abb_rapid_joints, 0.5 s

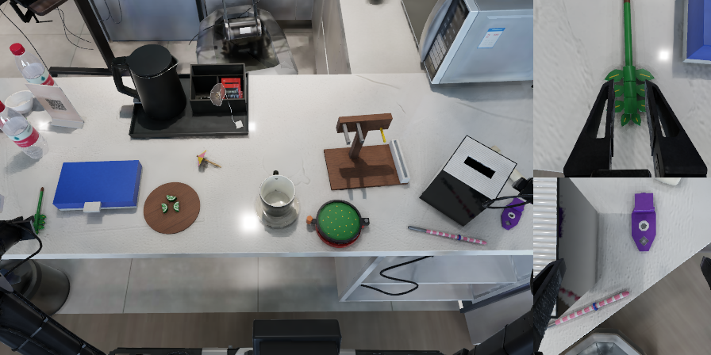R joints -33 107 -85 31 0 6, 359 -556 181, 48 -31 -82, -60 -80 -5, 101. L joints 51 125 -62 -14 -32 31, 353 632 52, 74 9 -67, 14 -99 1, 21. Camera 2 28 918, 48 1 -88, 1 -100 0
T_ROB_R: MoveAbsJ [-32.5,107.0,-85.0,30.8,-0.2,5.8], vmax, fine, tool0;
T_ROB_R: g_MoveTo 100.5;
T_ROB_L: MoveAbsJ [51.1,124.6,-61.5,-14.1,-32.4,30.5], vmax, fine, tool0;
T_ROB_L: g_MoveTo 21.5;

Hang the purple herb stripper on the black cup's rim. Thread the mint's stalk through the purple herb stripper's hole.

T_ROB_R: MoveAbsJ [-38.2,113.6,-81.3,22.5,0.5,3.0], vmax, fine, tool0;
T_ROB_R: g_MoveTo 101.0;
T_ROB_L: MoveAbsJ [51.2,124.8,-61.7,-14.2,-32.2,30.6], vmax, fine, tool0;
T_ROB_L: g_MoveTo 21.1;
